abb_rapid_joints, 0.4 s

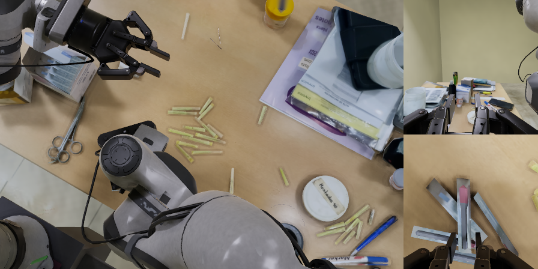R joints 24 28 30 -132 -31 154 33, 273 132 19, -1 0 -100, 72 -70 -1, 30. L joints -82 -45 97 -141 -50 117 131, 455 169 320, 6 -100 0, -100 -6 0, 31. Camera 240 -39 1095, 18 10 -98, 48 -87 0
T_ROB_R: MoveAbsJ [24.5,28.4,29.7,-132.0,-30.6,153.7,32.6], vmax, fine, tool0;
T_ROB_R: g_MoveTo 29.7;
T_ROB_L: MoveAbsJ [-82.5,-45.1,97.1,-140.7,-50.1,116.8,131.1], vmax, fine, tool0;
T_ROB_L: g_MoveTo 31.1;

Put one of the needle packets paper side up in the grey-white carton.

T_ROB_R: MoveAbsJ [24.9,28.0,29.5,-132.1,-30.9,153.2,33.1], vmax, fine, tool0;
T_ROB_R: g_MoveTo 0.0;
T_ROB_L: g_MoveTo 31.8;
